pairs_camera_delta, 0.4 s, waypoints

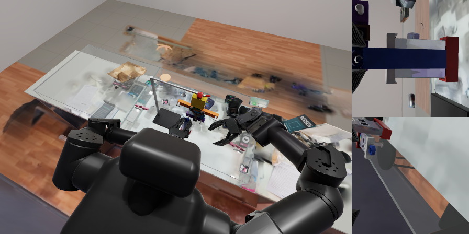R 196 112 825, -76 45 47, 16 83 -53, 83. L 59 23 826, 41 -53 74, -90 -38 23, 29. Camera 894, 0 -51 -86

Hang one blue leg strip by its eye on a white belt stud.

R: position x=+0 y=+0 z=+0 rotation rx=+0.0 ry=+0.0 rz=-0.1 | L: position x=+3 y=-7 z=+9 rotation rx=+0.7 ry=+0.2 rz=-0.2 grip=-29
